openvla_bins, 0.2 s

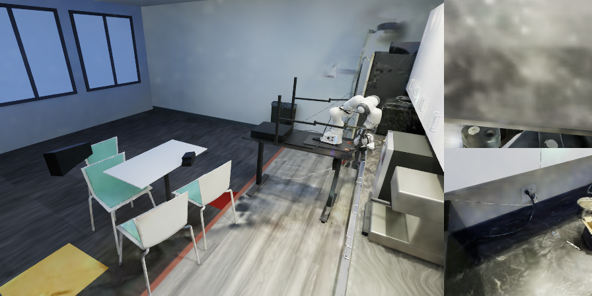R 1524 126 2560, 27 90 34, -48 43 -76, 0. Camera 1048, 0 -91 -41

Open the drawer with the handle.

119 125 133 133 124 134 0
